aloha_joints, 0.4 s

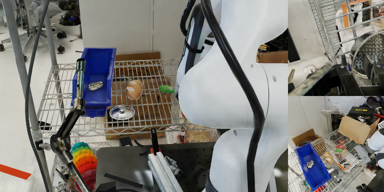R joints -2 32 -6 -140 -16 184 110, 508 -40 26, 20 -3 -98, 96 -18 20, 30. Camera -456 200 713, 85 -3 -53, -3 -100 0
[-0.027, 0.567, -0.097, -2.440, -0.280, 3.215, 1.925, 0.33]

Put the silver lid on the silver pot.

[0.016, 0.407, -0.019, -2.473, -0.211, 3.040, 1.960, 0.33]
